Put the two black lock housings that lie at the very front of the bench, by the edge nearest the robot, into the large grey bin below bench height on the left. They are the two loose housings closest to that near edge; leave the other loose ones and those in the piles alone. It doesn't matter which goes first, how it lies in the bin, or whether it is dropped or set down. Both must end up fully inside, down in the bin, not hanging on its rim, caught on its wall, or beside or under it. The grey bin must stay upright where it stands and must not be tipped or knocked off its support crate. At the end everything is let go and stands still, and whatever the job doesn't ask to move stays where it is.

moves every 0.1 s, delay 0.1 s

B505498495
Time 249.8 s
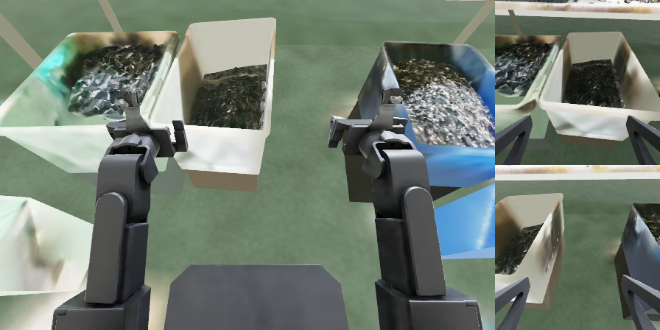C560 R561599337497538593600503502099e574609221 L450597335500535594600499501099e439609219

B509496490
B514494486
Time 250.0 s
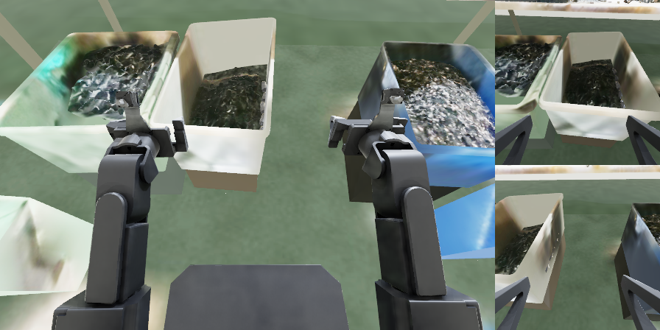C560 R561599337497538593600503502099e575609221 L450597335500535594600499501099e439609219

B518493485
B520491483
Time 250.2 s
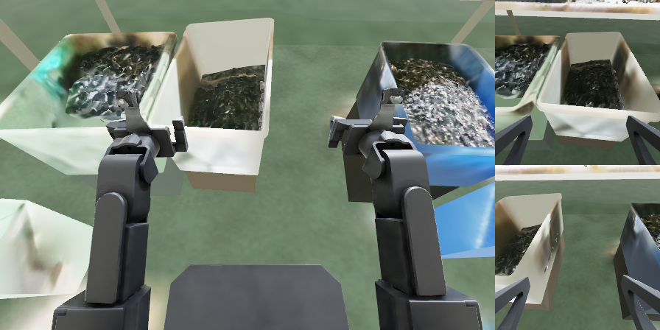C560 R561599337497538593600503502099e574609221 L450597335500535594600499501099e439609219

B520491483
B520491483
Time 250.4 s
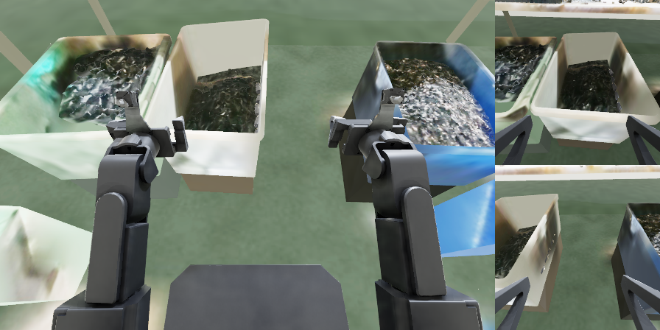C560 R561599337497538593600503502099e574609221 L450597335500535594600499501099e439609219

B520491483
B520491483
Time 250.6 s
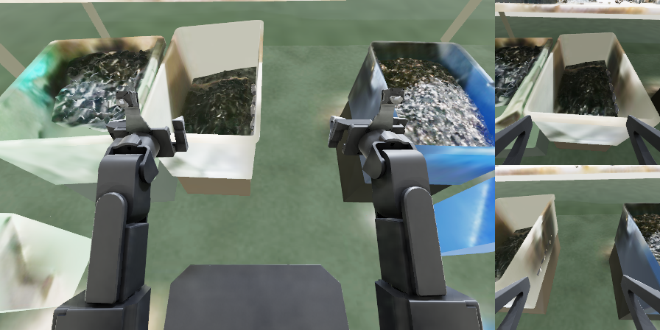C560 R561599337497538593600503502099e574609221 L450597335500535594600499501099e439609219

B520491483
B520491482
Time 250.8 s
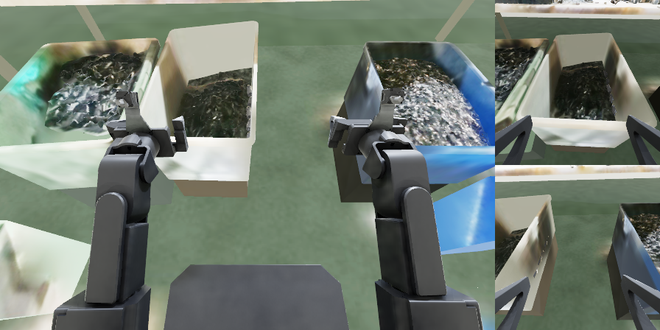C560 R561599337497538593600503502099e574609221 L450597335500535594600499501099e439609219

B520491482
B520491483
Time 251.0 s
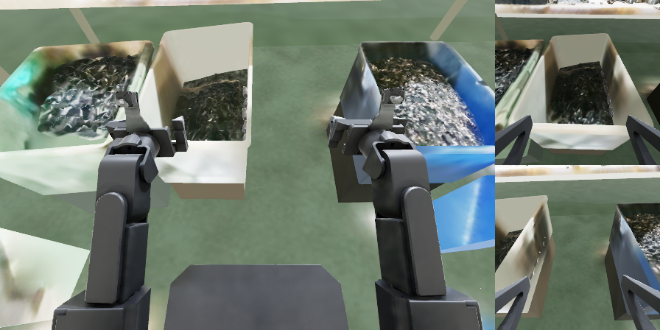C560 R561599337497538593600503502099e574609221 L450597335500535594600499501099e439609219

B520491483
B520491483
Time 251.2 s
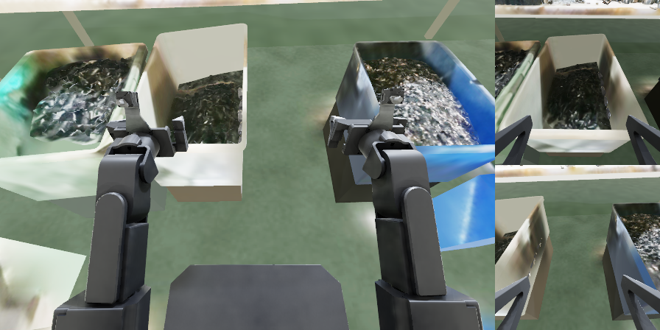C560 R561599337497538593600503502099e574609221 L450597335500535594600499501099e439609219

B520491483
B520491483
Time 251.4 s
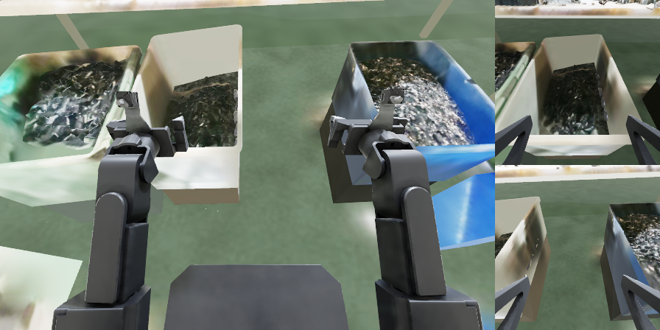C560 R561599337497538593600503502099e574609221 L450597335500535594600499501099e439609219

B520491483
B520491483
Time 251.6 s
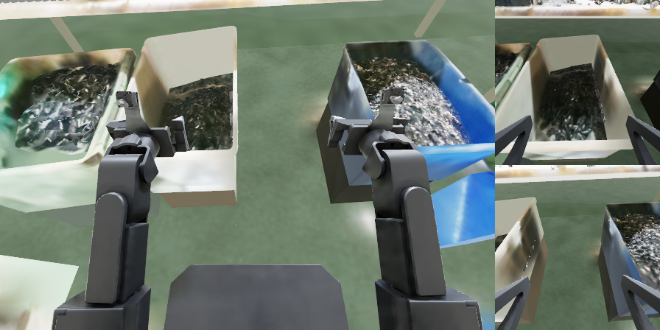C560 R561599337497538593600503502099e574609221 L450597335500535594600499501099e439609219

B520491483
B520491482
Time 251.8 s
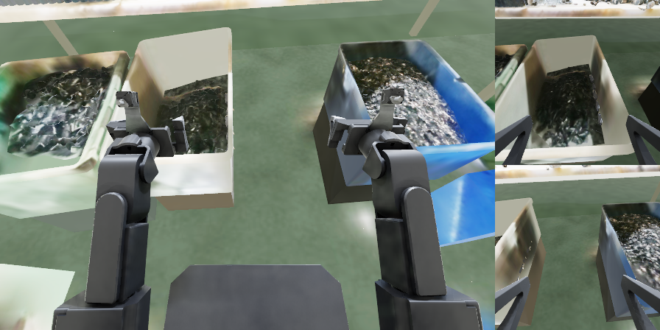C560 R561599337497538593600503502099e574609221 L450597335500535594600499501099e439609219

B520491482
B520491483
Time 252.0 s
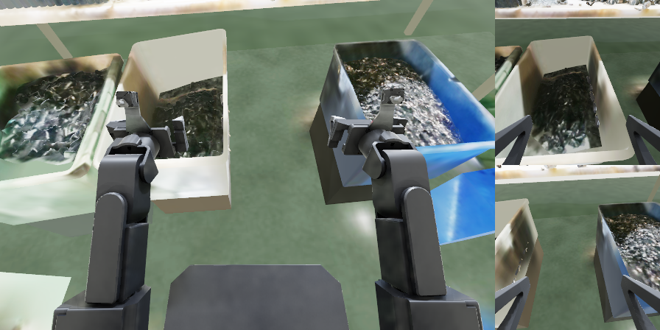C560 R561599337497538593600503502099e574609221 L450597335500535594600499501099e439609219

B520491483
B520491483
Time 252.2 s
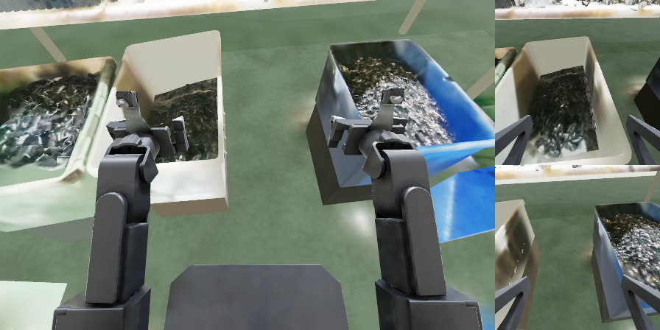C560 R561599337497538593600503502099e574609221 L450597335500535594600499501099e439609219

B520491483
B520491483
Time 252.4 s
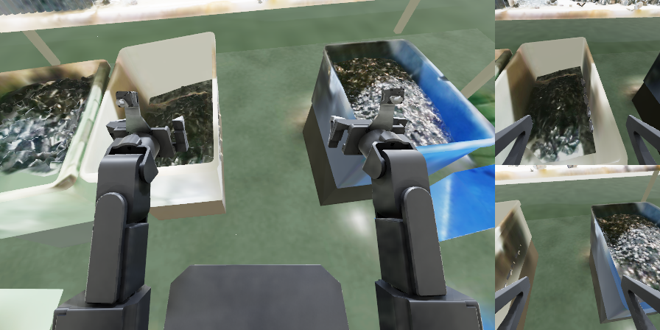C560 R561599337497538593600503502099e574609221 L450597335500535594600499501099e439609219

B520491483
B520491483
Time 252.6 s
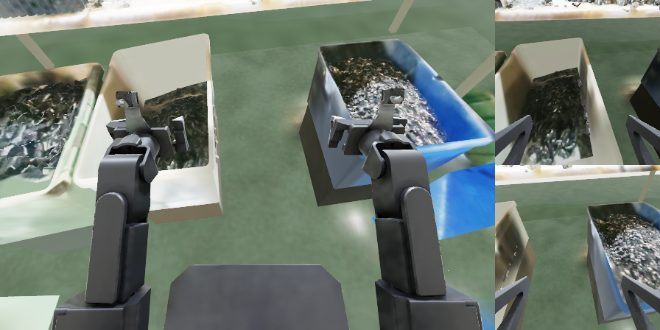C560 R561599337497538593600503502099e574609221 L450597335500535594600499501099e439609219

B520491483
B520492483
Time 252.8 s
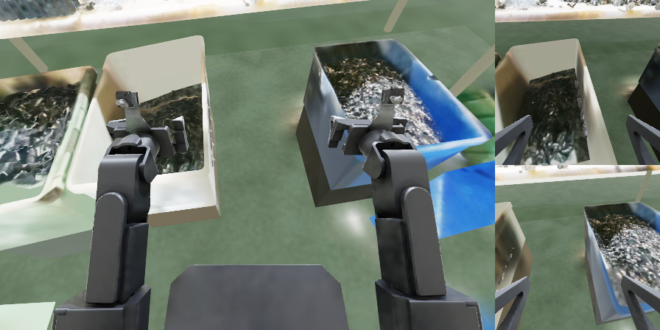C560 R561599337497538593600503502099e574609221 L450597335500535594600499501099e439609219

B520492482
B520492483
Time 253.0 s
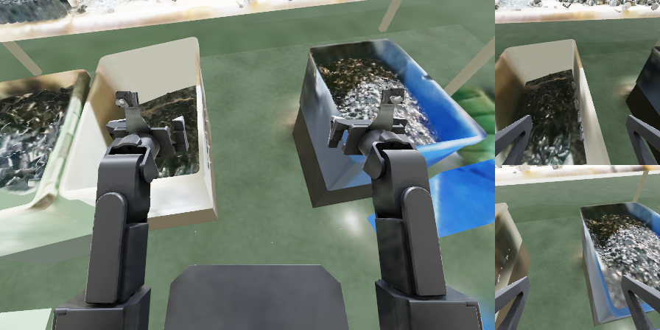C560 R561599337497538593600503502099e574609221 L450597335500535594600499501099e439609219

B520491483
B520491483
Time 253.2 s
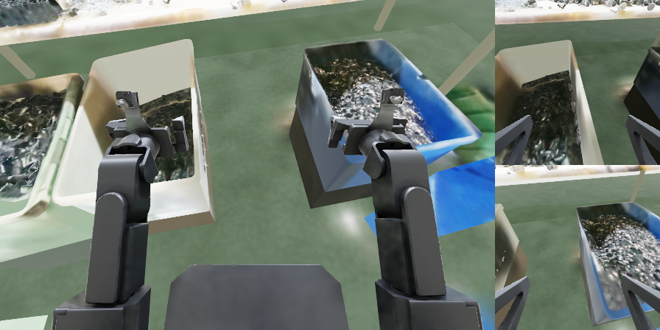C560 R561599337497538593600503502099e574609221 L450597335500535594600499501099e439609219

B520491483
B520491483
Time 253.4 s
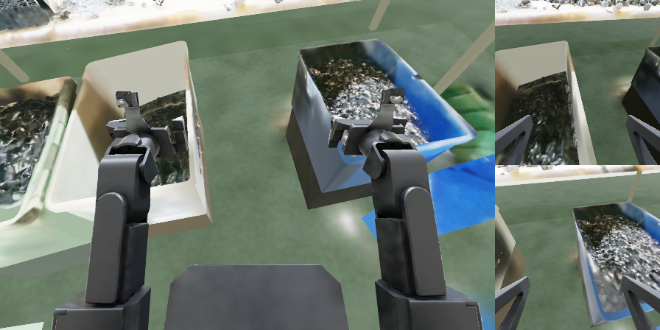C560 R561599337497538593600503502099e574609221 L450597335500535594600499501099e439609219

B520491483
B520491483
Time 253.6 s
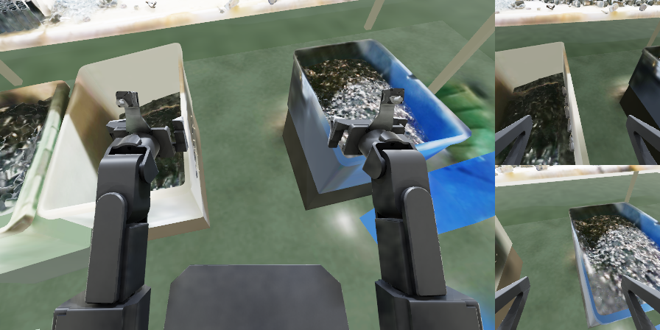C560 R561599337497538593600503502099e574609221 L450597335500535594600499501099e439609219

B520492483
B520492483
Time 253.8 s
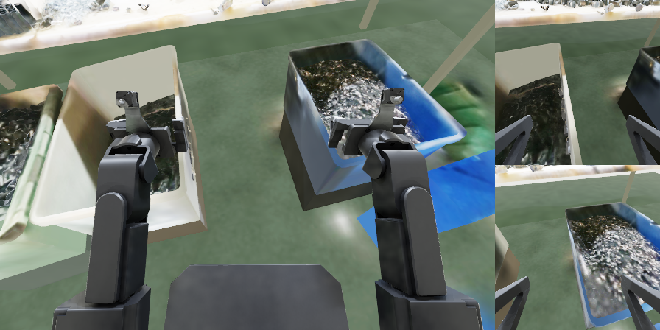C560 R561599337497538593600503502099e574609221 L450597335500535594600499501099e439609219

B520492482
B520492482
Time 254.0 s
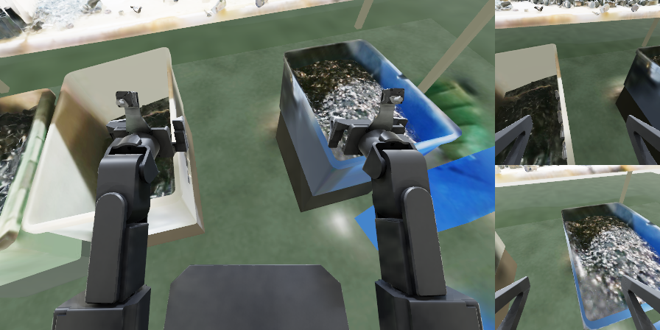C560 R561599337497538593600503502099e574609221 L450597335500535594600499501099e439609219

B520491482
B520491483
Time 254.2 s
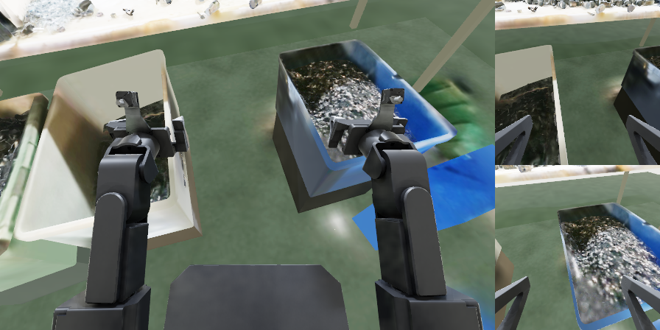C560 R561599337497538593600503502099e574609221 L450597335500535594600499501099e439609219

B520491483
B520491483
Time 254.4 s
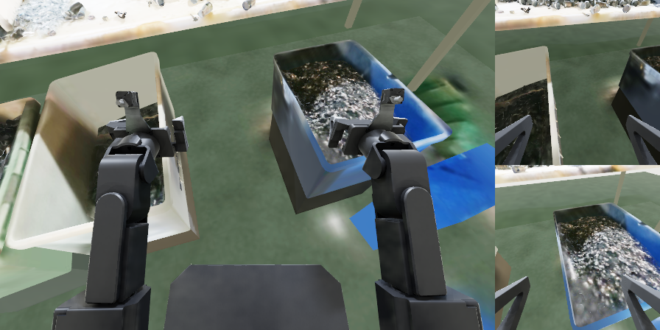C560 R561599337497538593600503502099e574609221 L450597335500535594600499501099e439609219

B520492483
B520492483
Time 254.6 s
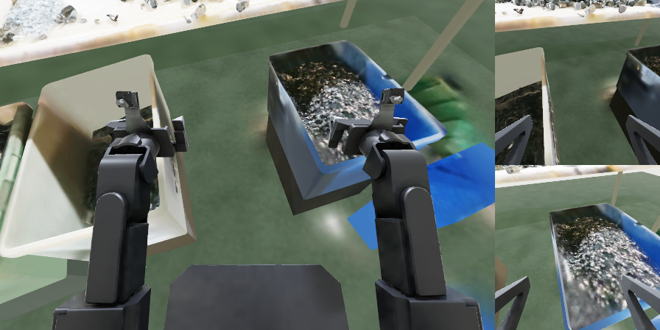C560 R561599337497538593600503502099e574609221 L450597335500535594600499501099e439609219

B520492483
B520492483
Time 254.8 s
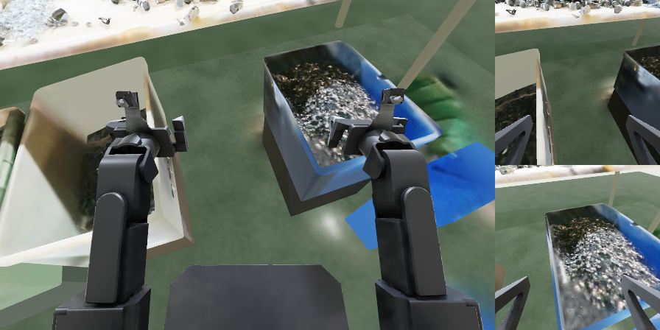C560 R561599337497538593600503502099e574609221 L450597335500535594600499501099e439609219

B521492483
B521491483
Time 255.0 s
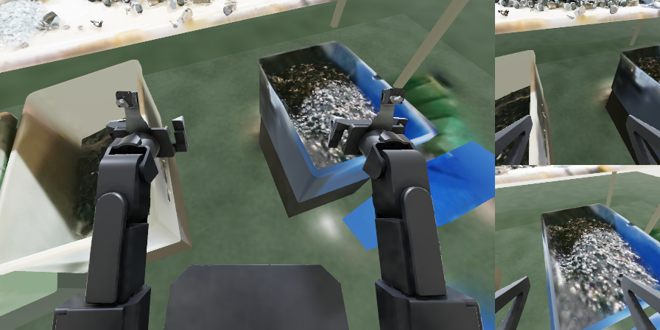C560 R561599337497538593600503502099e574609221 L450597335500535594600499501099e439609219

B521491483
B521491483
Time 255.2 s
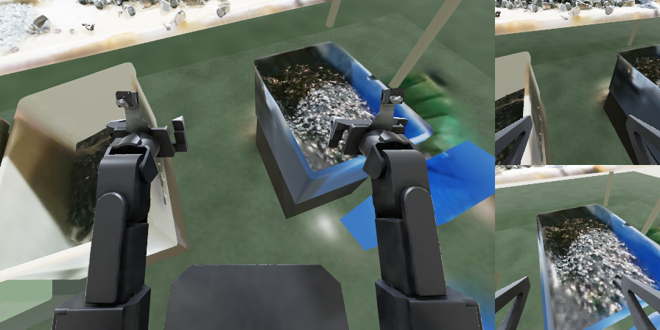C560 R561599337497538593600503502099e574609221 L450597335500535594600499501099e439609219

B520492483
B520492483
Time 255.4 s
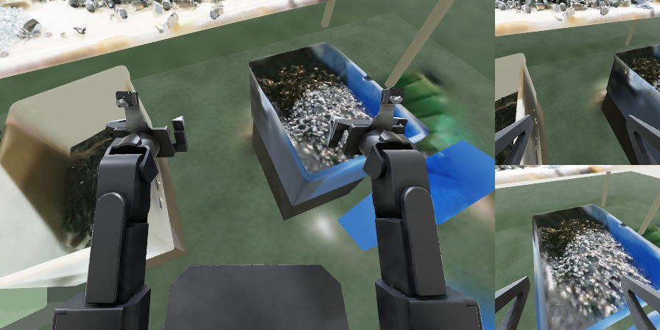C560 R561599337497538593600503502099e574609221 L450597335500535594600499501099e439609219

B520492483
B520492483
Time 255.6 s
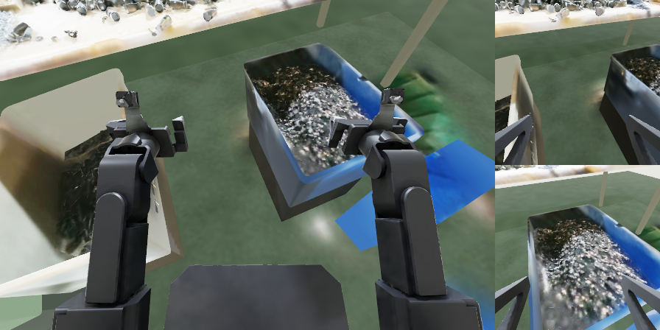C560 R561599337497538593600503502099e574609221 L450597335500535594600499501099e439609219

B520492483
B521492483
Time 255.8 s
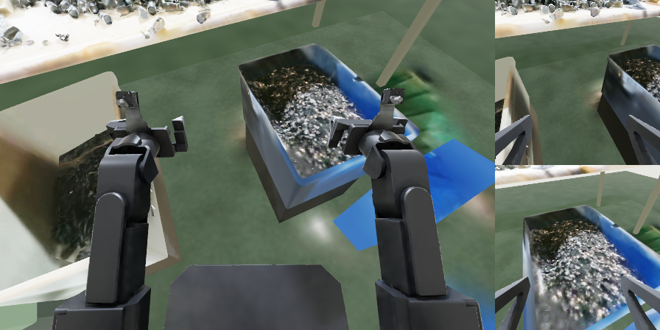C560 R561599337497538593600503502099e574609221 L450597335500535594600499501099e439609219

B521492483
B521492483
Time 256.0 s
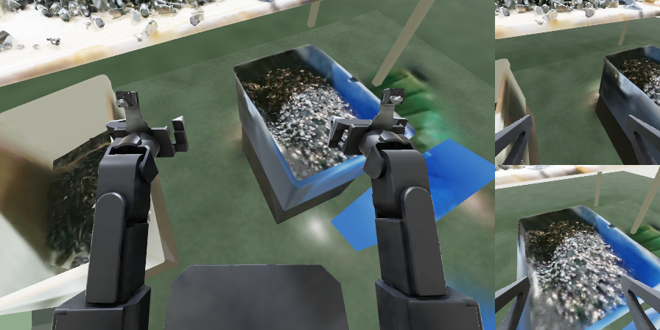C560 R561599337497538593600503502099e574609221 L450597335500535594600499501099e439609219

B520491482
B520491482
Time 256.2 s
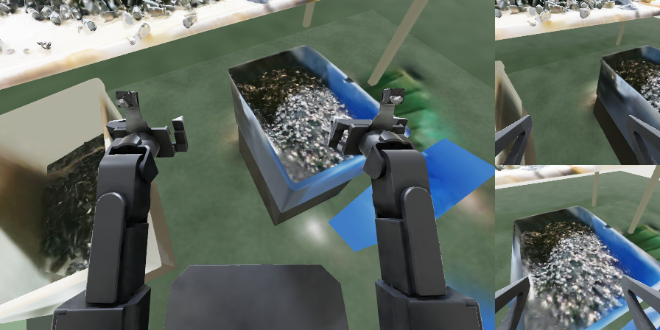C560 R561599337497538593600503502099e574609221 L450597335500535594600499501099e439609219

B520491483
B520492483
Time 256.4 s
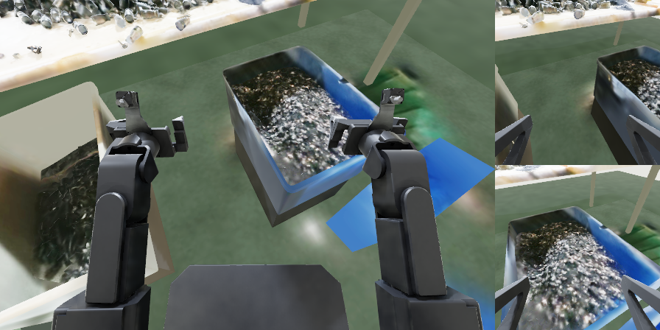C560 R561599337497538593600503502099e574609221 L450597335500535594600499501099e439609219

B521492483
B521492483
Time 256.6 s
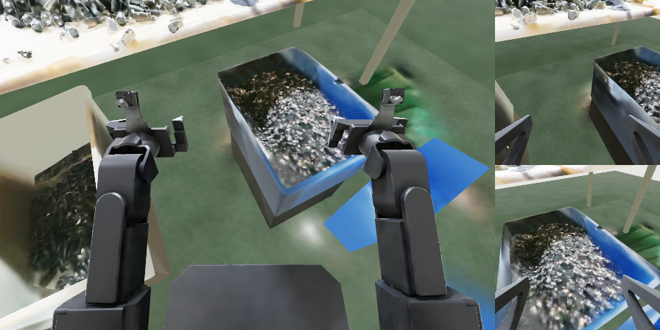C560 R561599337497538593600503502099e574609221 L450597335500535594600499501099e439609219

B521492483
B520496486
